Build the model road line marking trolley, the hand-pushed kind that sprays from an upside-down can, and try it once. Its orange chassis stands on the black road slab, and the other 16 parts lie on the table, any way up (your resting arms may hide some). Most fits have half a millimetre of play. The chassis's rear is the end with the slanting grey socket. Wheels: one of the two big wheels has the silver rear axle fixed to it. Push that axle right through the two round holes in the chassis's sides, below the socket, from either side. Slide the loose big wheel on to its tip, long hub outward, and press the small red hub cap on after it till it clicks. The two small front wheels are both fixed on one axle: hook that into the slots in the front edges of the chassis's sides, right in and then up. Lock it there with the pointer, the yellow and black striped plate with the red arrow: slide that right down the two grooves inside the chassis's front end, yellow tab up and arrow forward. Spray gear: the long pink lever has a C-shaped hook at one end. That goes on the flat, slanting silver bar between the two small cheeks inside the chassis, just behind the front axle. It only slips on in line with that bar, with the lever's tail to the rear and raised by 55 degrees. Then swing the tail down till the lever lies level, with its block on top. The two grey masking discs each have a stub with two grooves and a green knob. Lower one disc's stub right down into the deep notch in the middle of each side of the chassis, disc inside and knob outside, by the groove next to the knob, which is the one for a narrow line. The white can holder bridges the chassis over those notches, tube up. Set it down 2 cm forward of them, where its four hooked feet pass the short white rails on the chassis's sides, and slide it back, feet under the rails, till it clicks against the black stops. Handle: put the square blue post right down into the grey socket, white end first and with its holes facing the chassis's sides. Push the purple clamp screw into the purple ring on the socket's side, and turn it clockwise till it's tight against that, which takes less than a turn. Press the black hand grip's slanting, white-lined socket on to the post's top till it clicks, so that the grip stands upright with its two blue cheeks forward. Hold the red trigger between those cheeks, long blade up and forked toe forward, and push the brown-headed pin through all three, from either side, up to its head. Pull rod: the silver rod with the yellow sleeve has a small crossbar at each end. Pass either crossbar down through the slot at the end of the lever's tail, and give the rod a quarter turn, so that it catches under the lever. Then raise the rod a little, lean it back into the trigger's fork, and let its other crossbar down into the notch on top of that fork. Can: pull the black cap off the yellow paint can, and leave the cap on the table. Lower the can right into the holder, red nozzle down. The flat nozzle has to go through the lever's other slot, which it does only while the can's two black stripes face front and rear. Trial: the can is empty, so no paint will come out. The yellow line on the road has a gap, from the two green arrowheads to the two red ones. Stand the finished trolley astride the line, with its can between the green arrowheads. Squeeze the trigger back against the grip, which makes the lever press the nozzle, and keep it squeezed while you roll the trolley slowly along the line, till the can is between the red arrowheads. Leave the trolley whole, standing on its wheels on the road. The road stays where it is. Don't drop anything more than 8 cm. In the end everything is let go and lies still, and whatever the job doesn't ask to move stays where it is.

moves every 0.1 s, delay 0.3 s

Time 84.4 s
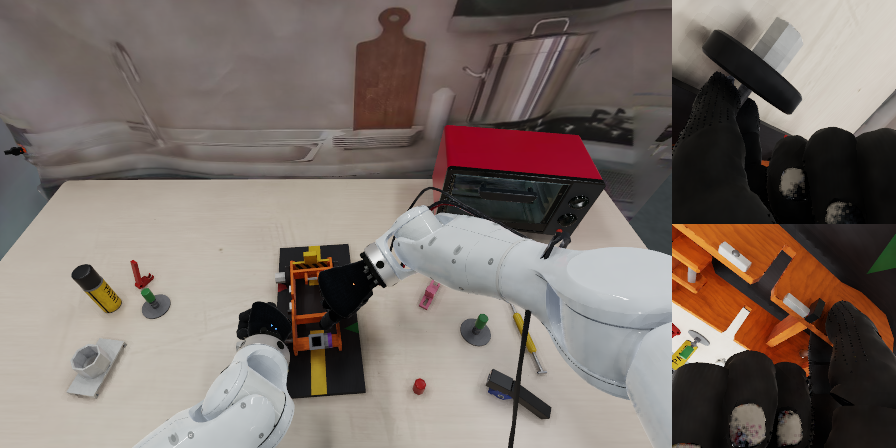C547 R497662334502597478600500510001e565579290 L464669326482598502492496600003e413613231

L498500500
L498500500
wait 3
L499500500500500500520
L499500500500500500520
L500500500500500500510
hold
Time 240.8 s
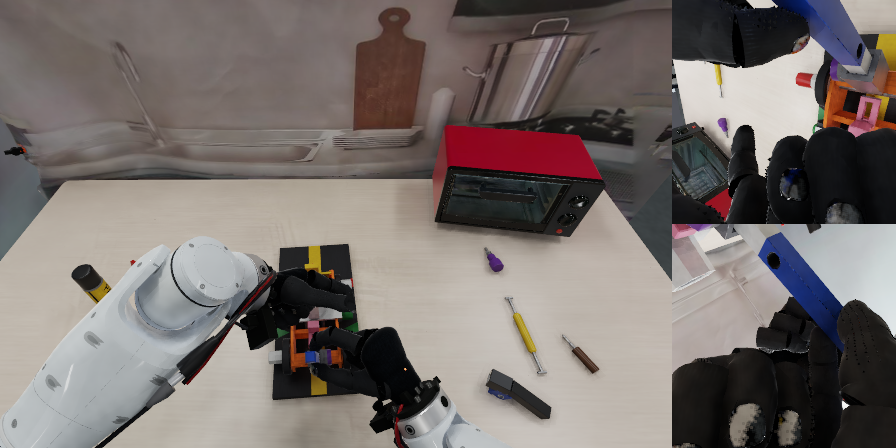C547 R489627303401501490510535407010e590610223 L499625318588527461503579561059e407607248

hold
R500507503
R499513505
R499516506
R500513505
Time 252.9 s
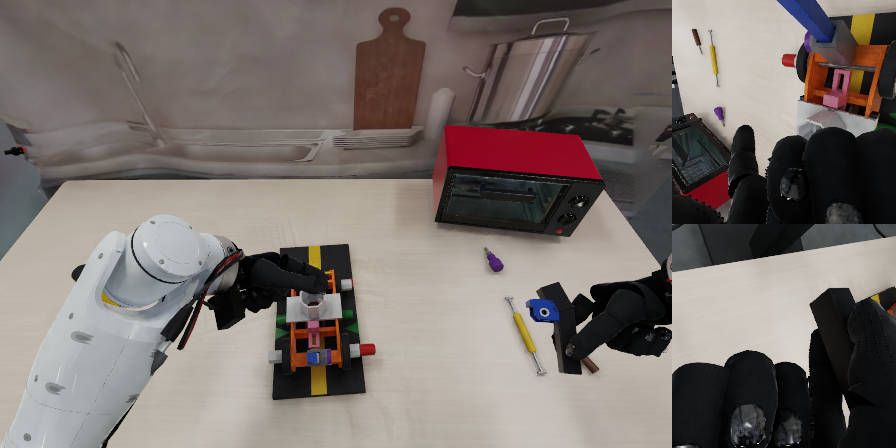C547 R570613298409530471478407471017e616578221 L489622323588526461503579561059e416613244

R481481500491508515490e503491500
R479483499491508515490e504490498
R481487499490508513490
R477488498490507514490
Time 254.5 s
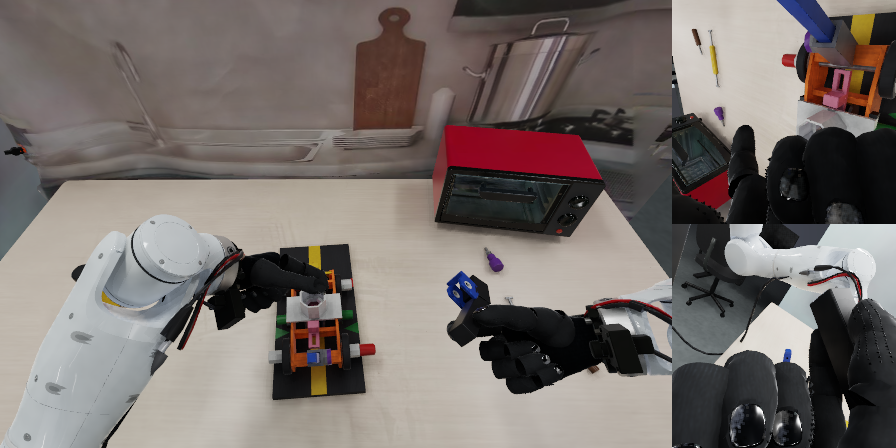C547 R531595297420446527559422518017e612583215 L489622323588526461503579561059e416613244

R471502496489507513490
R470501496489507514490
R470500496489507515490e492508495
R471500496489507515490e496504499
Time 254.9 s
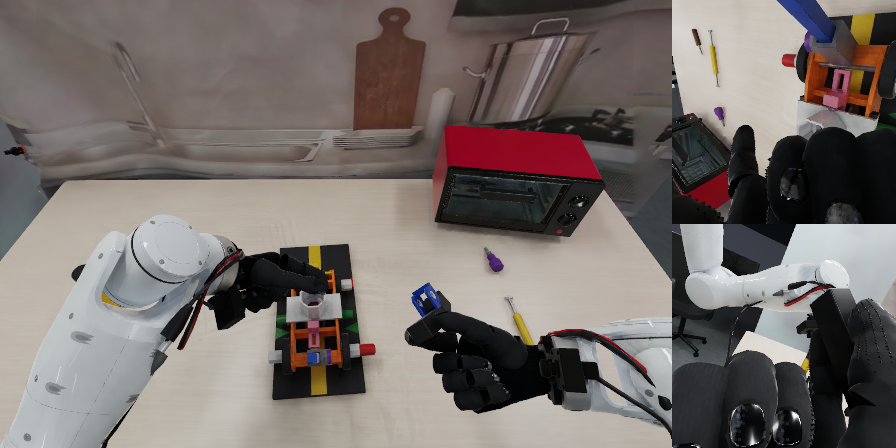C547 R521595297434438543574436521017e608590211 L489622323588526461503579561059e416613244

R471503495488506513490
R470501496488506514490
R470499497489507515490
R471500497488507515490e474519489 L504494494499504500500
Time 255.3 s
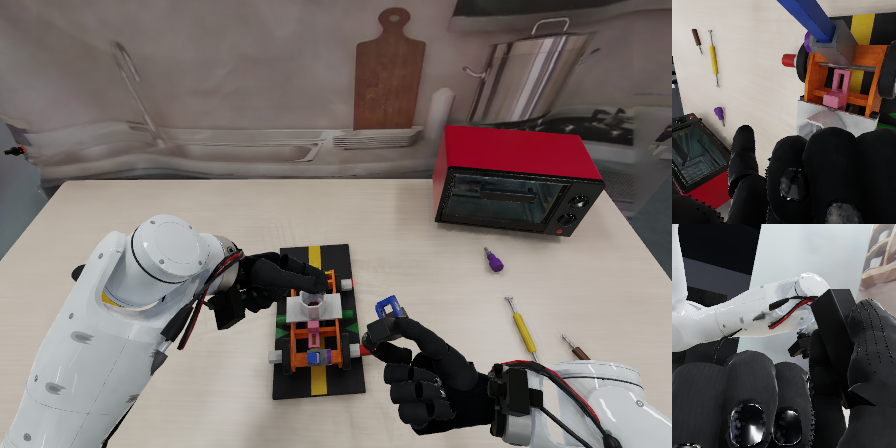C547 R509595296453435560588456520017e602595208 L489622323588526461503579561059e416613244

R471502496488507514490e472517488 L509487487498508500500
R473506497488506513490 L514480483497511500500
R475510498488506513490 L517476480497513500500
R484508499492504509490 L512482487499510500500
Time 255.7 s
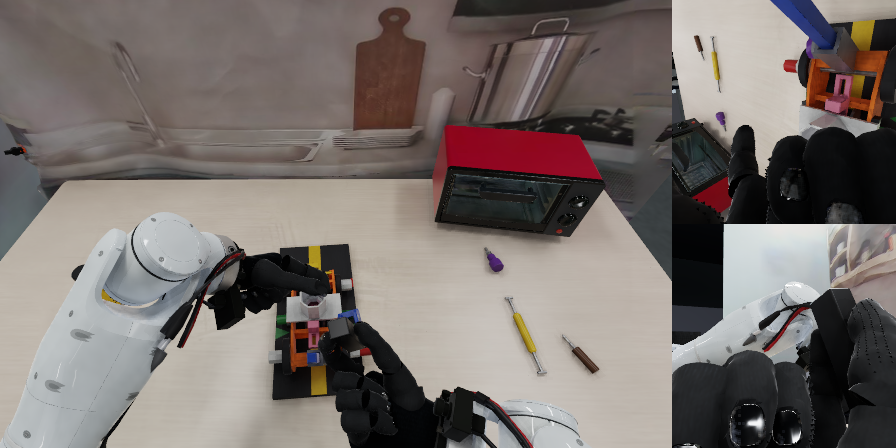C547 R497596295476439576597480515017e591604202 L490620320586525456506581559059e416612246

R491511501495502506490 L511484488499509500500e489488517
R495514505496503505490 L511484485498510500500e487485519
R495515506497503504490 L510486488499509501500
R496510504498501503490 L508489490499506500500
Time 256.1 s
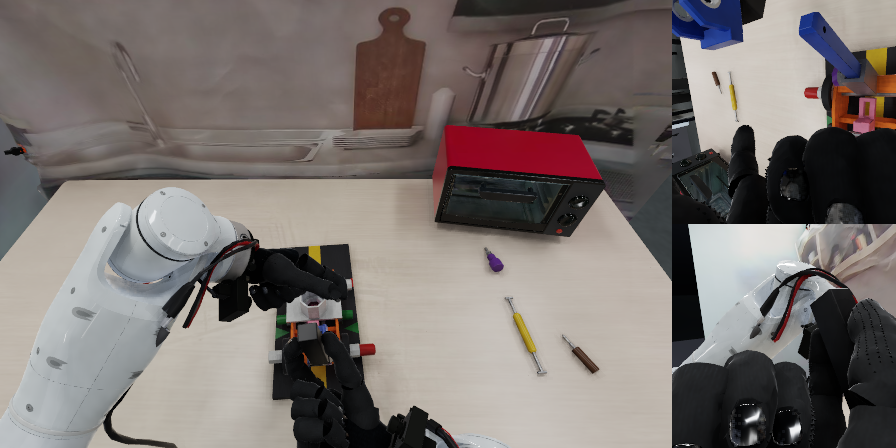C547 R490599295488446583599494511017e581609199 L496613314579523443515583554059e415609252

R498505503 L507490492499505500500
L507491493499505500500e490487513
L507492494499504500500e487485513
L502497497500503501500
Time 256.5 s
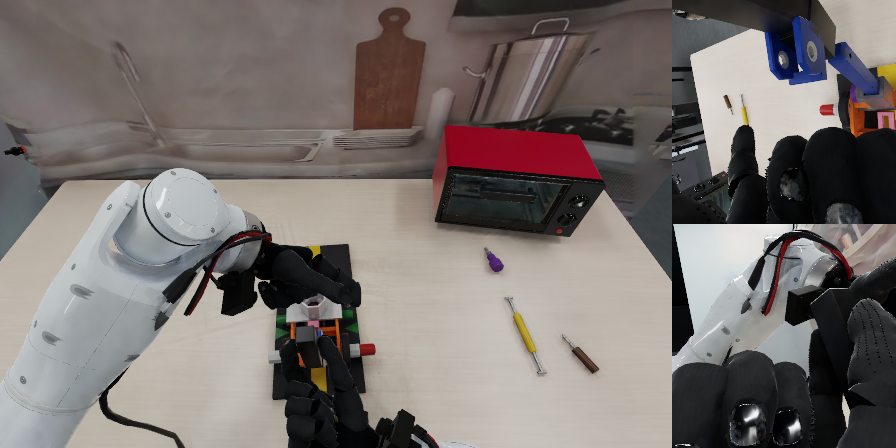C547 R488604297493449586600499508017e578611198 L499608309572522434520584550059e412605259

L504496496500503500500
L504496496500503500500
L504495496500503500500e493489508
L504495496499503500500e491488509
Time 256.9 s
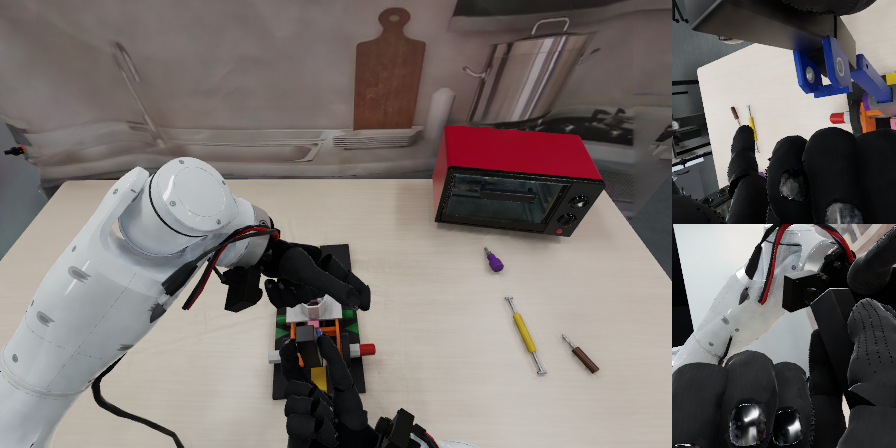C547 R488604297493449586600499508017e577611199 L501605307568521430523585547059e409600263

hold
hold
hold
hold
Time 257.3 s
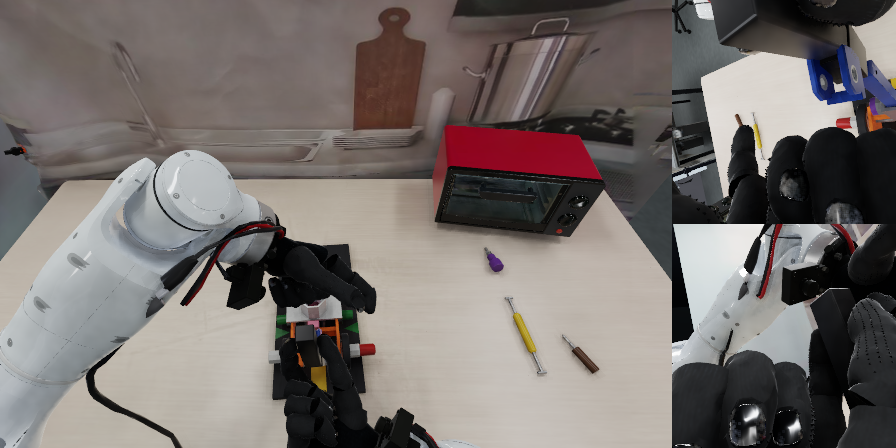C547 R488604297493449586600500508017e577611199 L502603305565520427525586545059e408598265

R500500499499499503490
R500501499499498506490
R500504501500499503490
R500507503
R499507502
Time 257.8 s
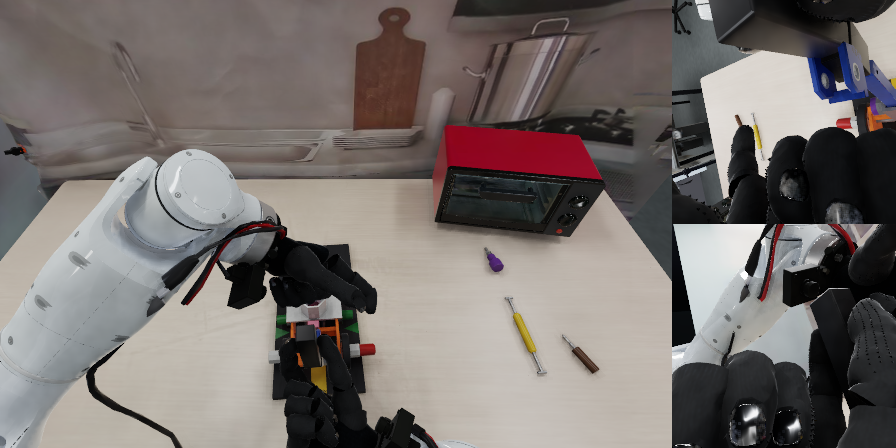C547 R488604297494449586599504510017e577611199 L503603305565520427525586545059e408597266

R499507502
R499504501
R500504502
R499506502
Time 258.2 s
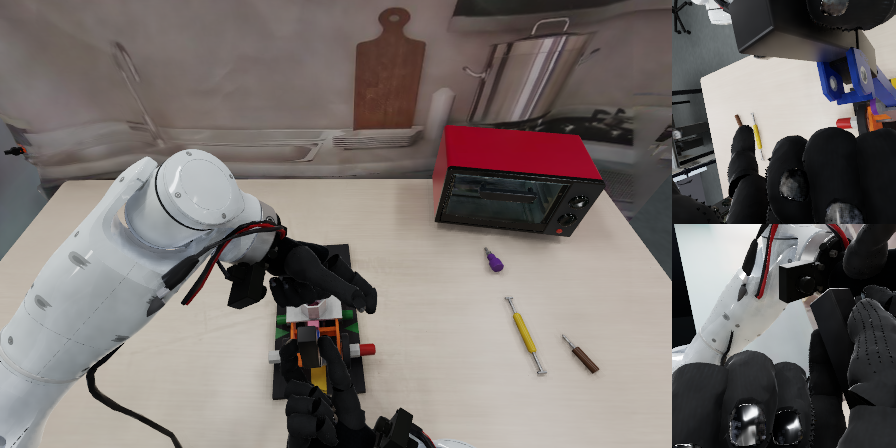C547 R488606298494449586599505509017e576612200 L503603305565520427525586545059e408597266

R499505502
R500502500
hold
hold
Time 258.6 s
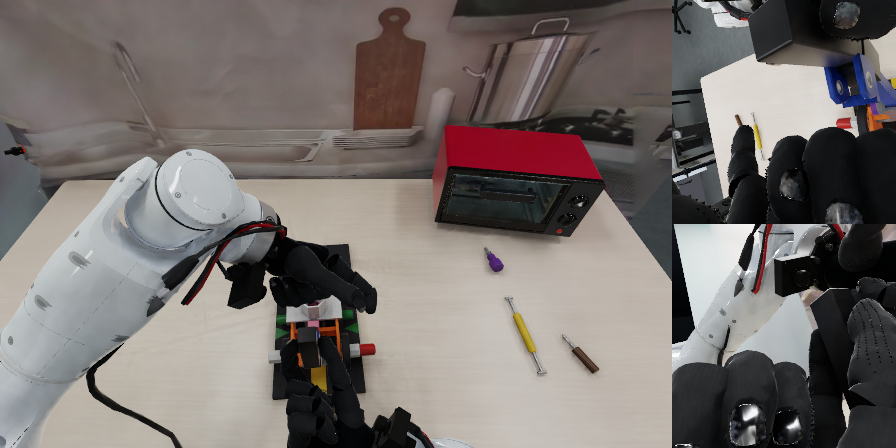C547 R488608298494449586599505509017e576612201 L503603305565520427525586545059e408597266

hold
R500503501
R500507503
R500508504
R499507503499500499490
R499506502
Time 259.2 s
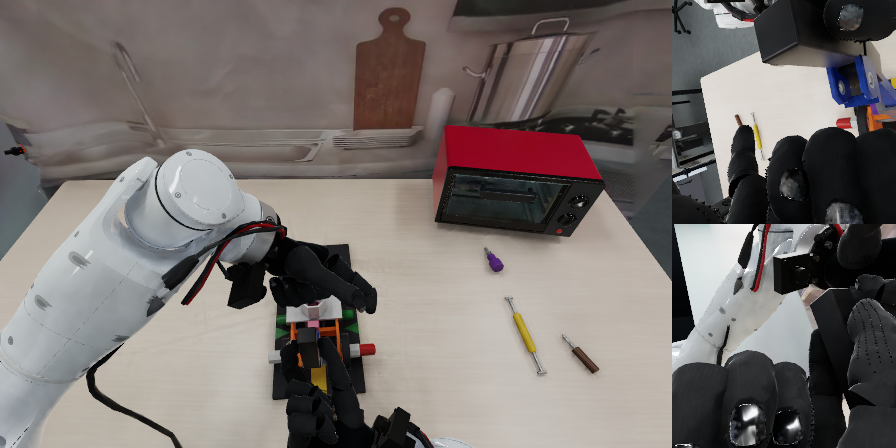C547 R488609299494449586599505510017e576613201 L503603305565520427525586545059e408597266

R499507502
R499508503
R499506503
R499504501
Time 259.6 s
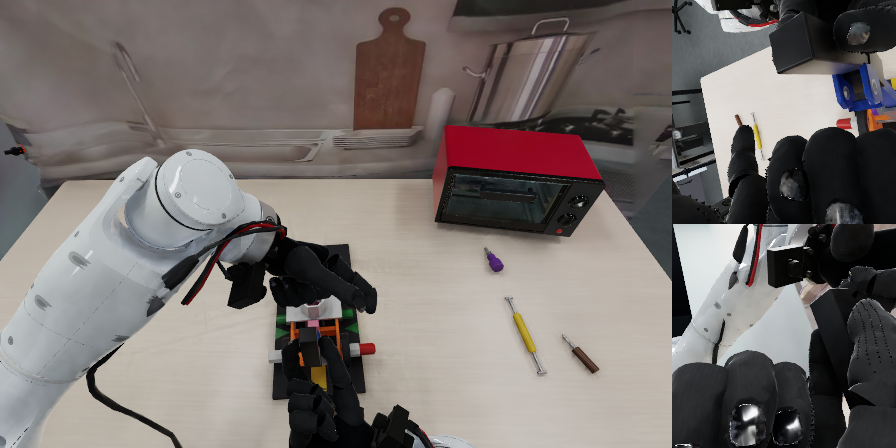C547 R488611300494450586599504509017e575613202 L503603305565520427525586545059e408597266

hold
hold
hold
R499501506
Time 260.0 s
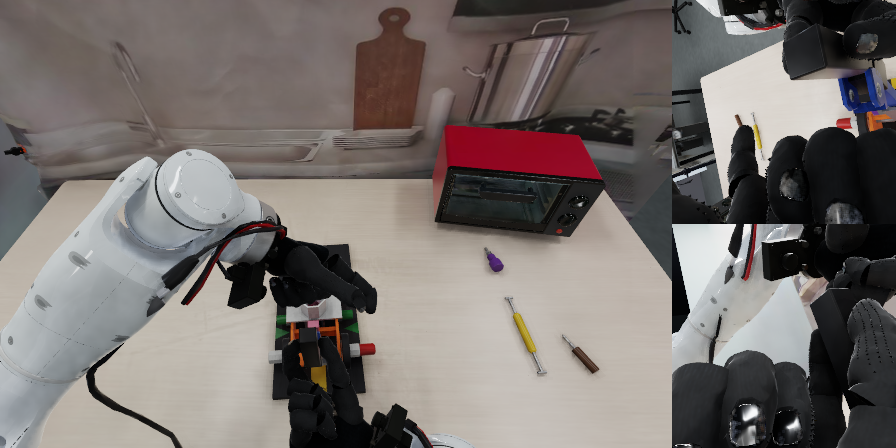C547 R488613300494450586599504510017e575614203 L503603305565520427525586545059e408597266

R499501513
R500501515
R500501513
R500501511
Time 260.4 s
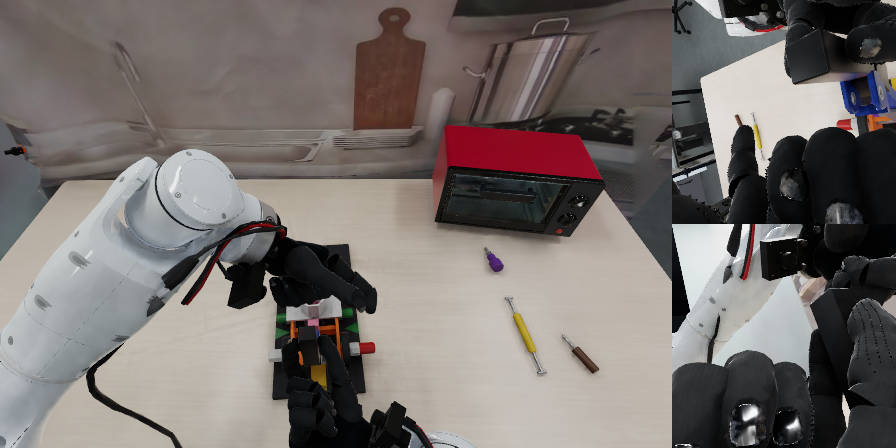C547 R488613302494450586599504510017e574614204 L503603305565520427525586545059e408597266

R501500507
R501500506
R501501507
R501501509
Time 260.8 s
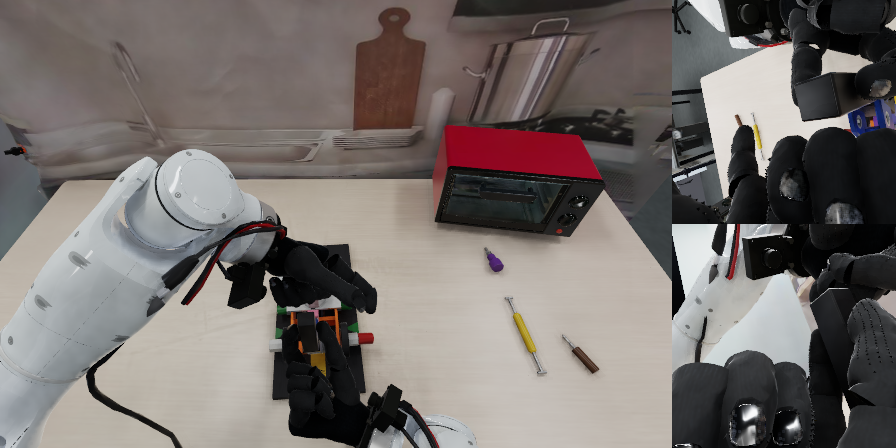C547 R487613306494450586599504510017e573616207 L503603305565520427525586545059e408597266

R501500509
R501500506
R501500503
R501500503
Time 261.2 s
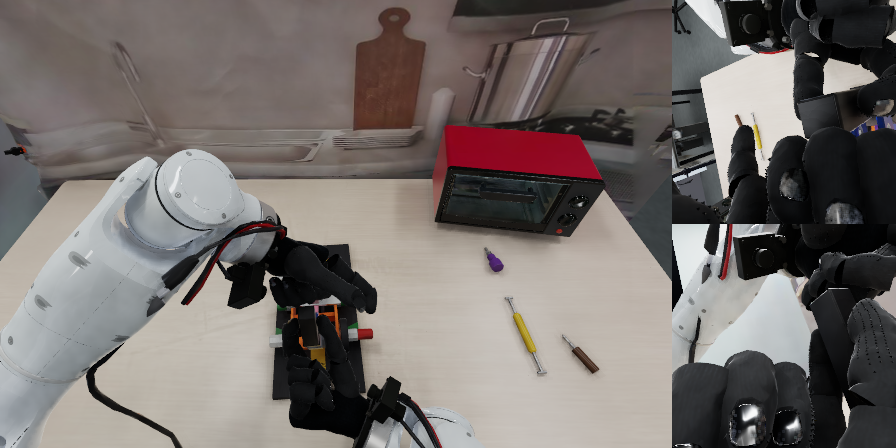C547 R487613308493450586599504510017e572616209 L503603305565520427525586545059e408597266

R501500502
R501500502
R501500502
hold
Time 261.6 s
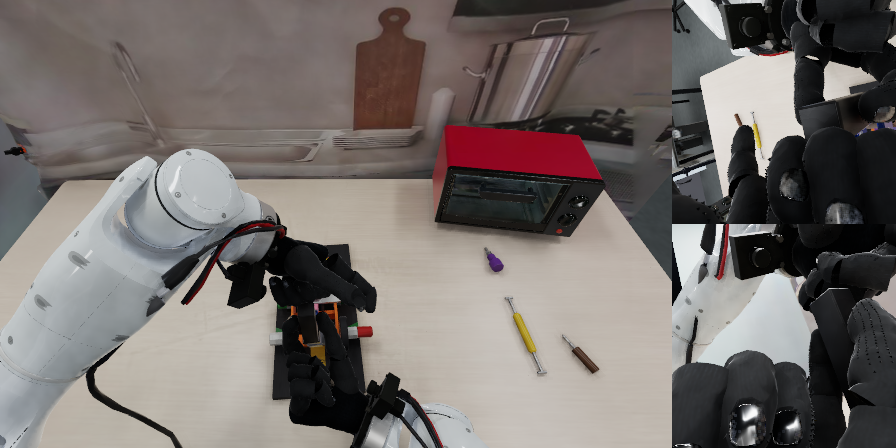C547 R487613309493450586599504510017e572617210 L502603305565520427525585546059e408597266

hold
hold
hold
L496490509
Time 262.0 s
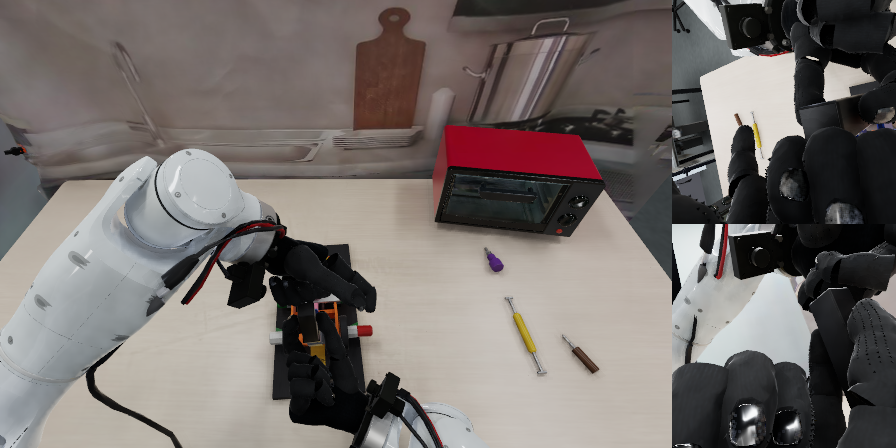C547 R487613309493450586599504510017e572617210 L502603305566520427525585546059e408597266

L492479519
R500501499500500500521 L494484519
R499501498500500500521 L498494510e496492505
R499500498500500500513 L500499503e495496501
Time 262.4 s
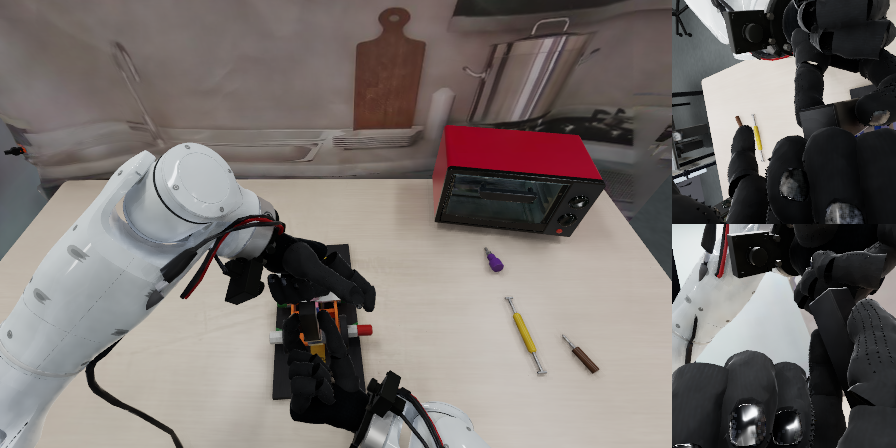C547 R487613310494450586599504509017e572617210 L501601306565519426525586544059e408596267

R499500498 L498501504
L499500503
L499500503
L499500502
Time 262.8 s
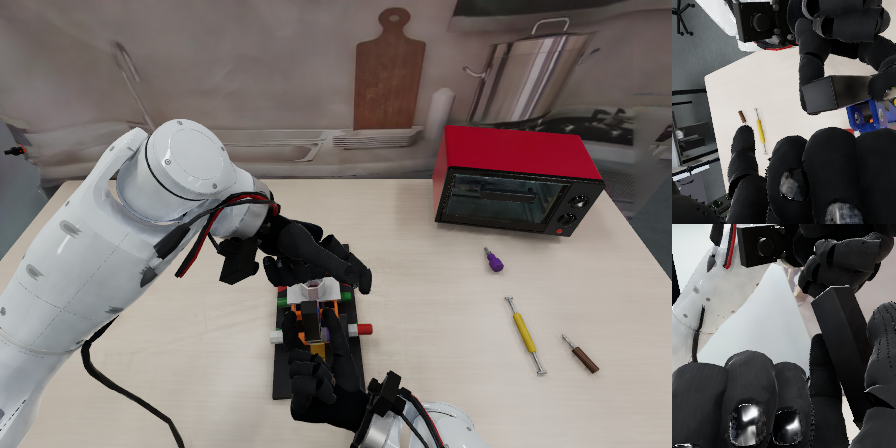C547 R488613310494450586600504509031e572617210 L501598309565519426525586545059e407593270

R500502495 L500500502
R500504492
R500507490
R501507490 Le492492501
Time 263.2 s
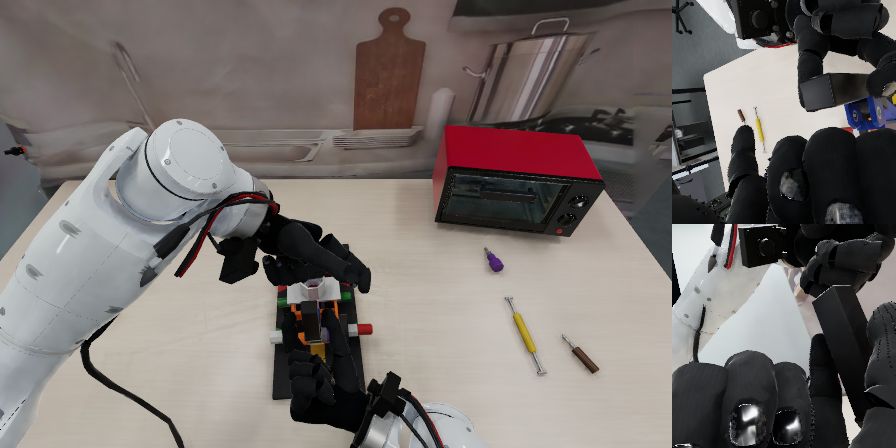C547 R488613310494450586600504509031e572617209 L500598310565520427525586545059e407593270

R505507486502500496500 Le490491502
R509506481504501492500 L498502500
R516497483507503488505
R521490486509504485505
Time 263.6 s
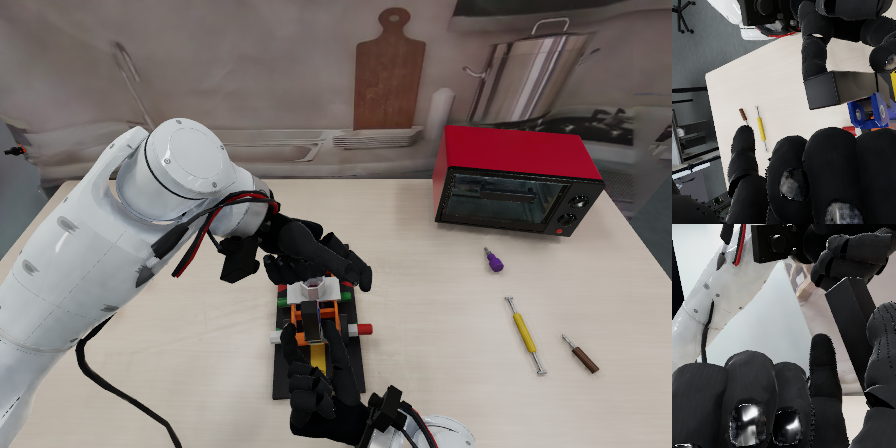C547 R488615305494449586600503509031e573615207 L501597310565520427525585546059e406592270

R525489493510503484500
R526490497510503483500 Le492492501
R528493504510504482500 Le492492502
R529494508509503483500
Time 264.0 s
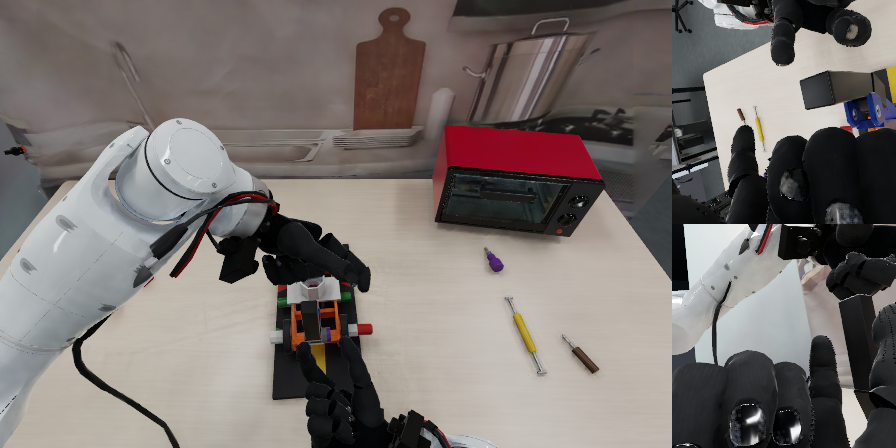C547 R494614299487442580599484505034e582610202 L500598310565520427525586545059e405591270

R529496511509503483500
R529497512510503482500
R528498513509503482500
R529498515508504482500
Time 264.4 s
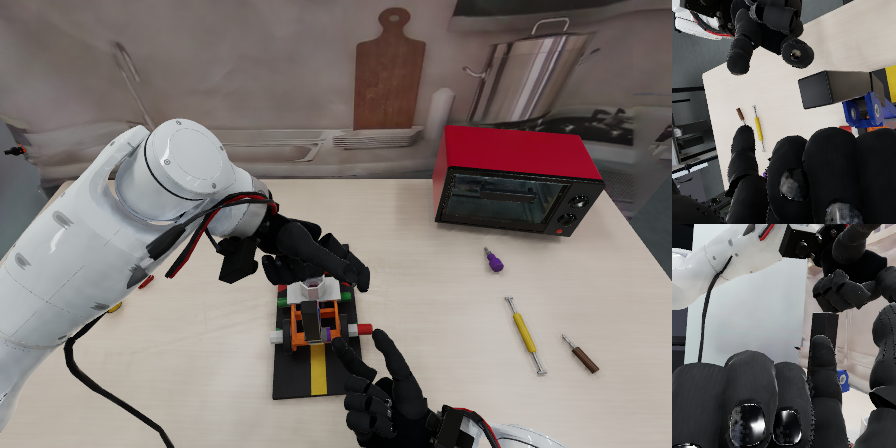C547 R505611300475436573592460497034e592602201 L500598310565520427525585546059e404589271

R529497515508503482500
R528498515509503481500
R528498516508503481500 Le495495501
R529498516507503482500 Le495494501
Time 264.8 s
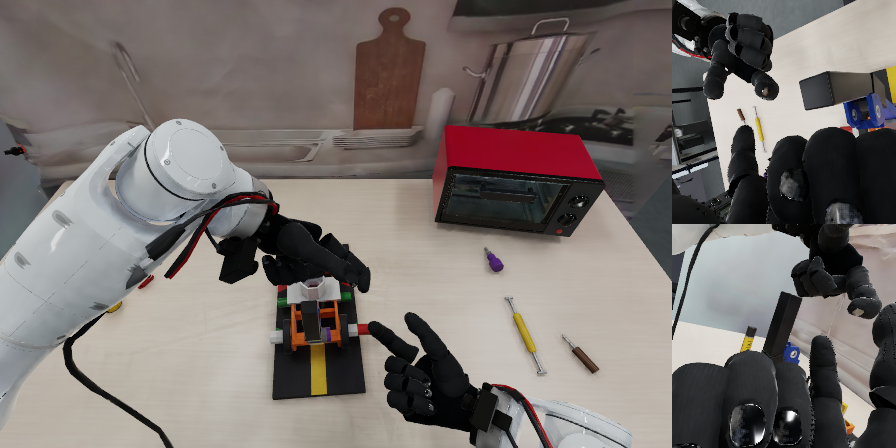C547 R516610305461436566579439487034e600595203 L500598310565520427525586545059e403589271

R529498516508503481500
R529499517507503481500
R529498518506503481500
R529498518506503481500
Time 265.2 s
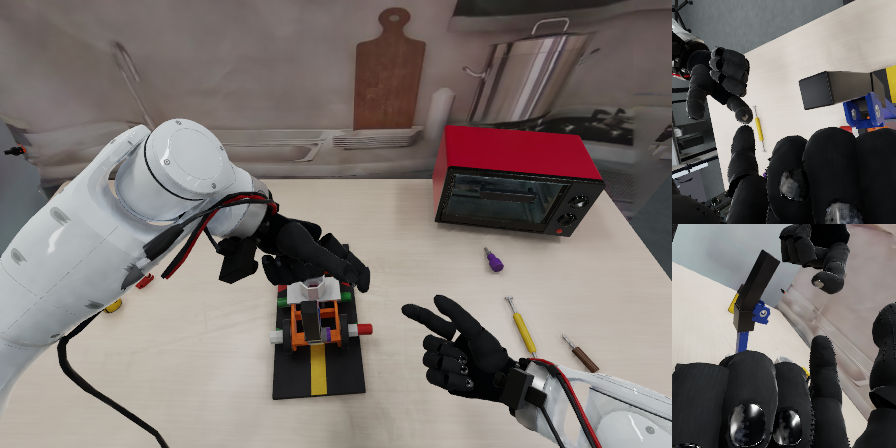C547 R528610311447441561559423477034e607588205 L500598310565520427525585546059e402588271

R529498517506503481500
R530499518506503481500
R530501519505503481500
R530502519505503480500
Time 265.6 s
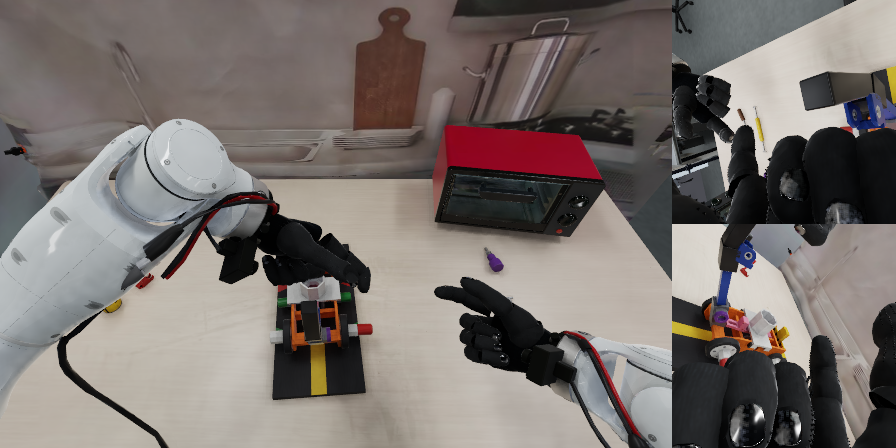C547 R540610319433453558532412466034e612581208 L500598310565520427525586545059e402588271

R530503519504503480500
R530503520504504481500e505493510
R530504521504504481500e505493511
R530504521503504481500
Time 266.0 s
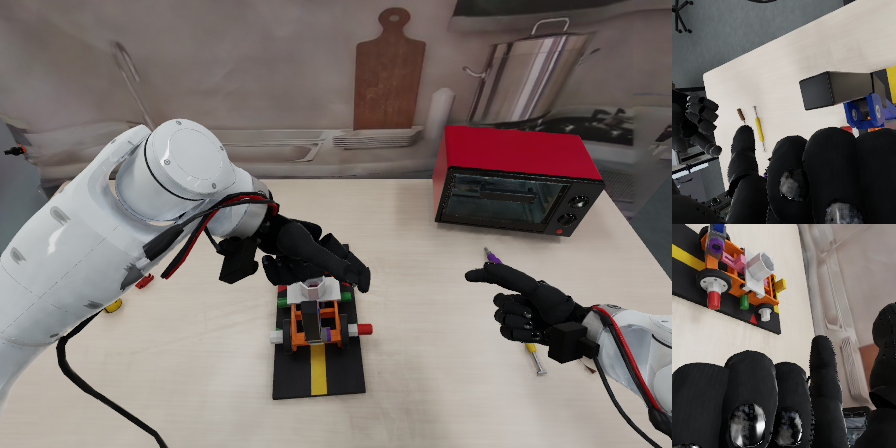C547 R552611326425470558505409460034e615576211 L500598310565520427525586545059e402587271

R529508520502504481500
R528510520502503481500
R527513520502503480500
R526514521502504480500
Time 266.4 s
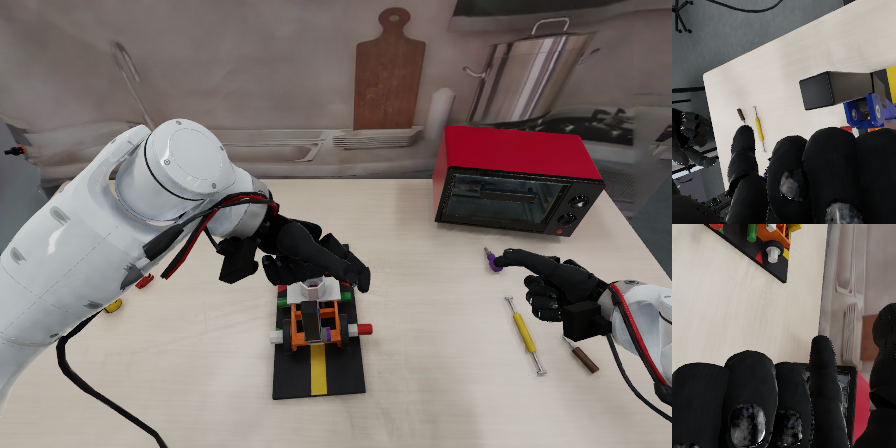C547 R564614334422488562478413456034e617572217 L500598310565520427525586545059e402587271

R524518520501505481500
R523519520500505481500
R519522519500505482500
R516523520500505482500
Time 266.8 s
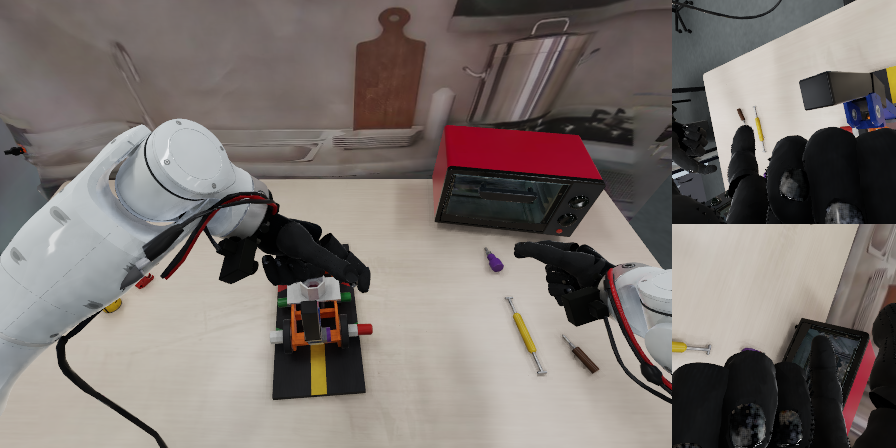C547 R575620342425510566452424456034e619569225 L500598310565520427525586545059e402587271

R514527518499506482500
R512527518499506483500
R508530516498506483500
R507532515498507482500
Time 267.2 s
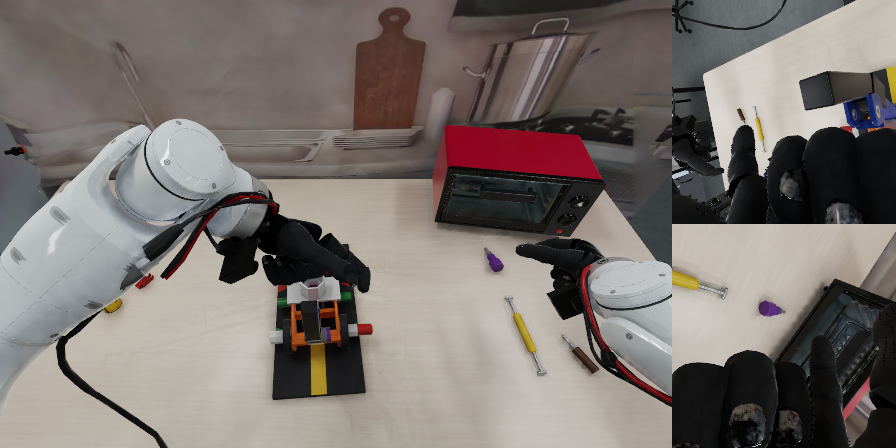C547 R582629349434528570432439461035e615579230 L500598310565520427525586546059e402587271

R503519509499504490500
R503519509498504490500e490509517 Le497496501
R509525513498506484500e482514524 Le497496501
R502520508498503490500
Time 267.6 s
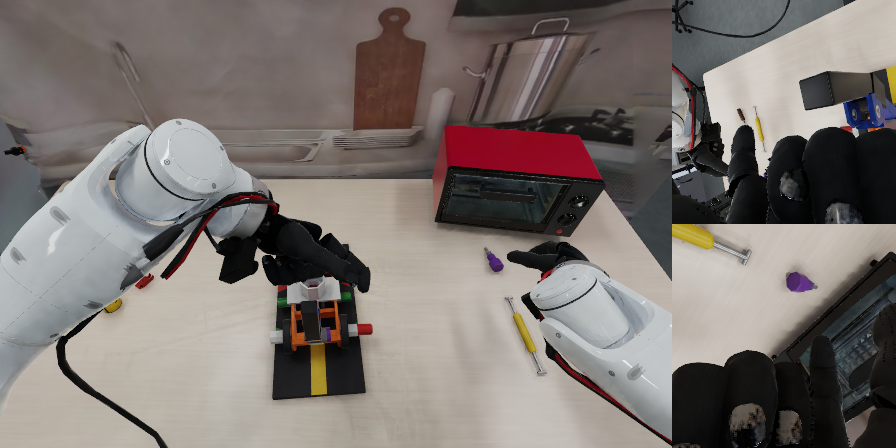C547 R585641354449544574416456468035e607591238 L500598310565520427525586545059e402587271

R504520508498504490500
R509525513498507485500
R503521509497505490500
R504517508497505491500
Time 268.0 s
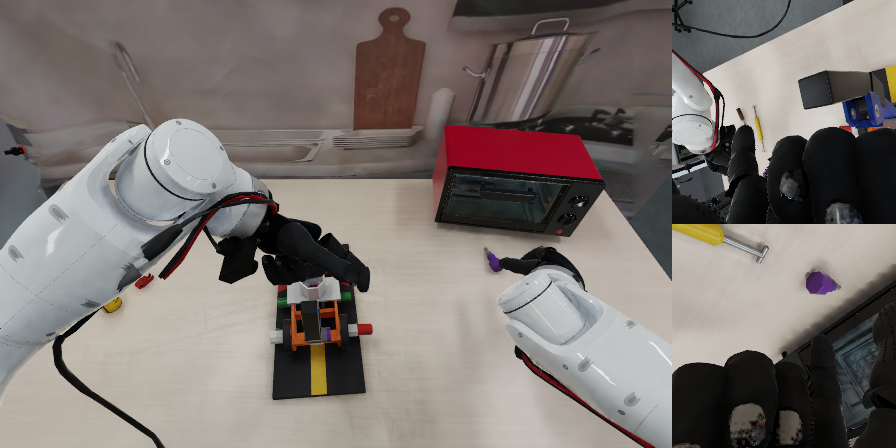C547 R587650358462553576408470474035e602596245 L500598310565520427525585546059e402586271

R508515510499506489500e481505522
R503519509498505490500
R504511507498503493500
R503508507499502495500
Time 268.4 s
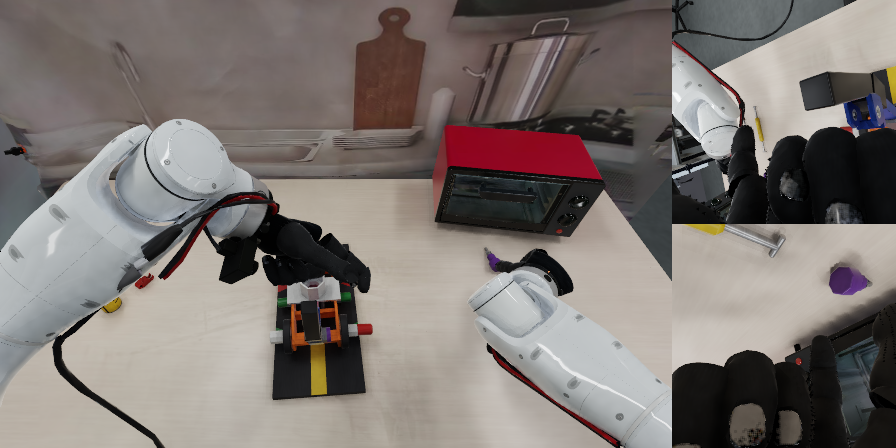C547 R589659362479561576402486484035e592602252 L500598310565520427525586545059e401586271

R504507507499502496500
R502507506499502497500
R503505506500502497500
R502505505500502497500
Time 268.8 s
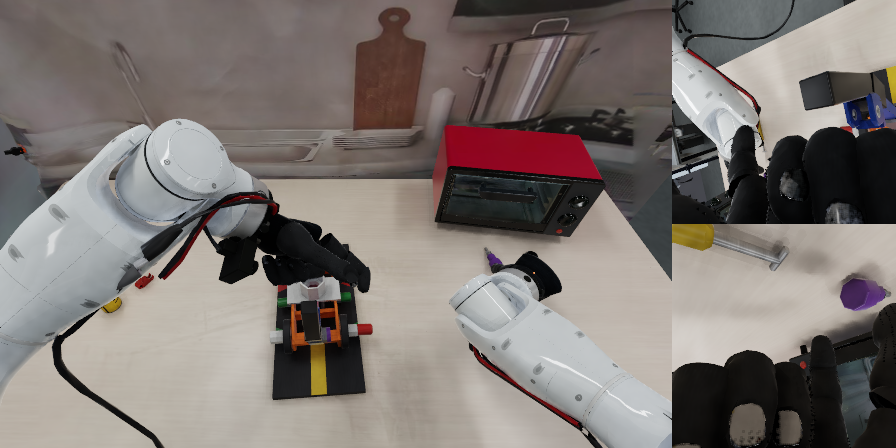C547 R590663364486564575401493487035e586603258 L500598310565520427525586545059e401586271

R502504505500501497500e494496512
R502504505500501497500e495494513
R503502506500501496500
R501501504
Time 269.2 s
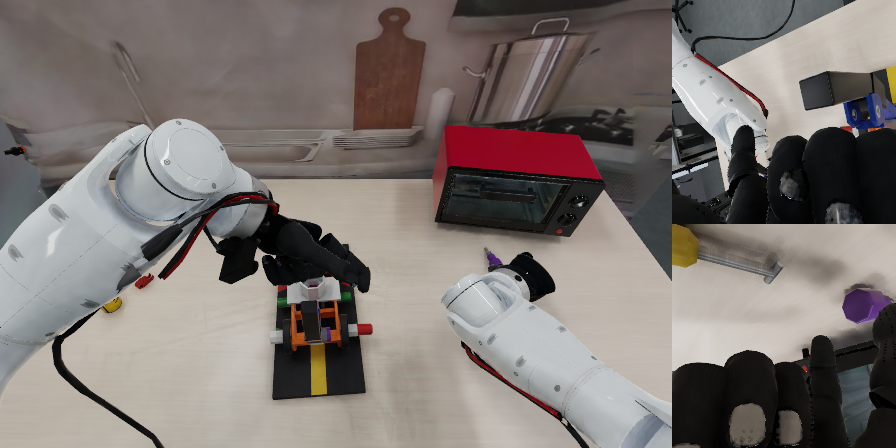C547 R590667366490565575401496490035e582604261 L500598310565520427525586545059e401586271

R501499502
R502498501
R502498501
R502498501
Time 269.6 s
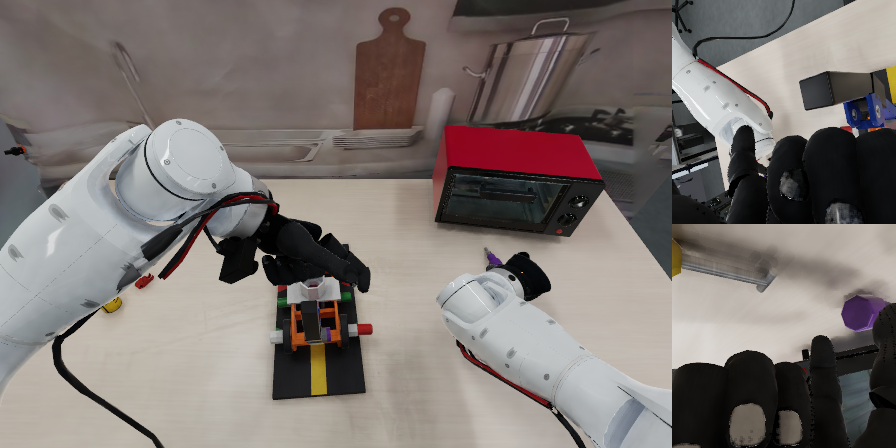C547 R590668367492566575400499490035e580603264 L500598310565520427525586545059e401586271

R501498501
hold
hold
hold
hold
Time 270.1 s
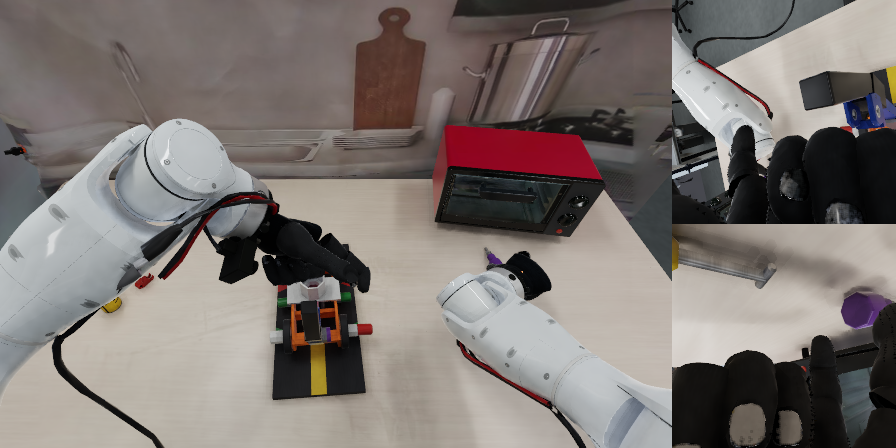C547 R590668368493566575400500490035e580603265 L500598310565520427525586545059e401586271

R500505505
R500508509
R498509510499501501500
R499505506
R499504505
R498506505
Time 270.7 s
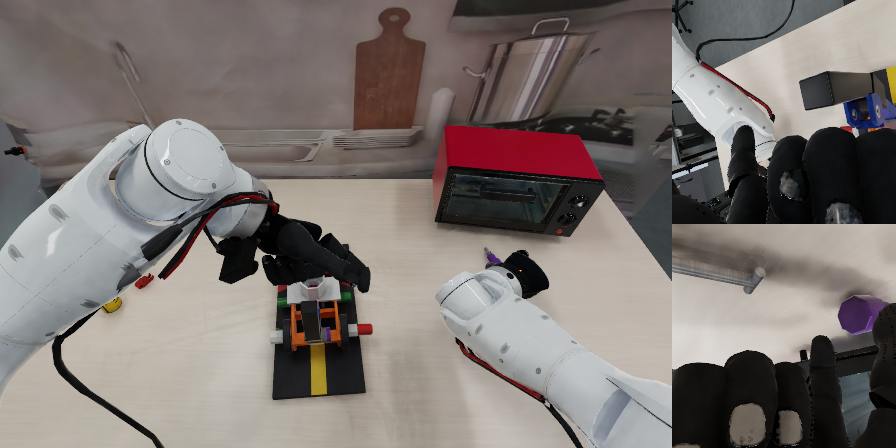C547 R590669370493566575400500491035e577603267 L500598310565520427525586545059e401586271

R497505505
R498505505
R498505505
R498506505
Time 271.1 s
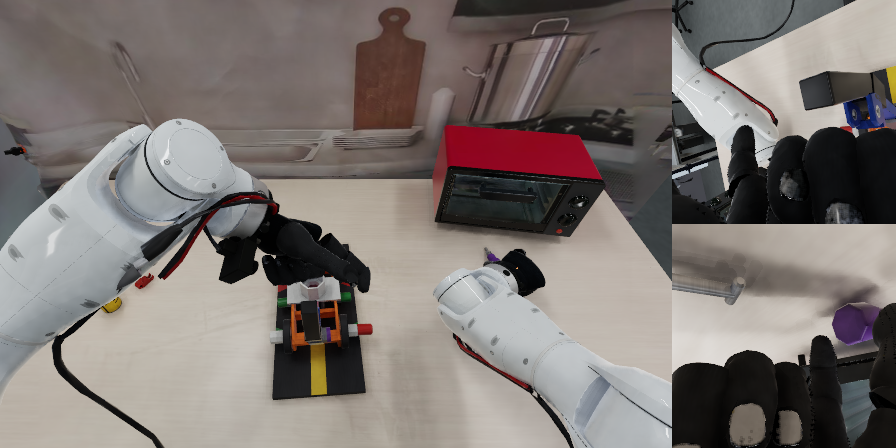C547 R590671372494566575400500492035e573602270 L500598310565520427525586545059e401586271

R498504503e495495508
R499502501500500500463e500496505
R500498502500499498463
R500500500500499500482
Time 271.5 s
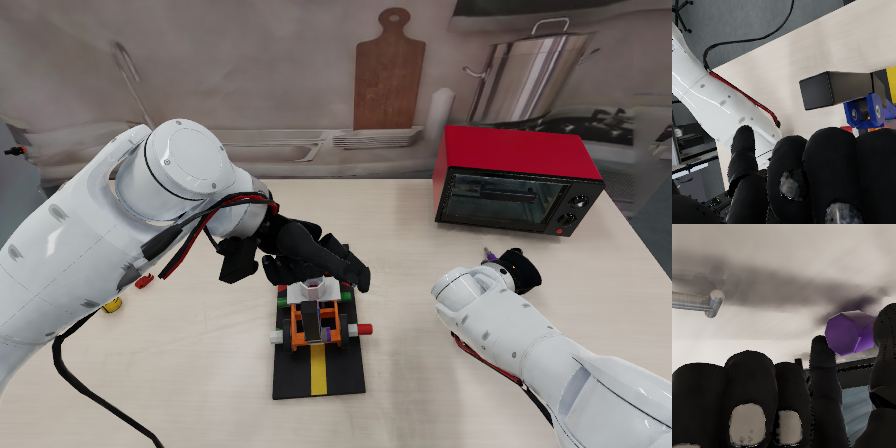C547 R590673374493566575400499492035e570601272 L500598310565520427525586545060e401586272

R498500500500499500483
R498501499500500500483
R498502499
hold
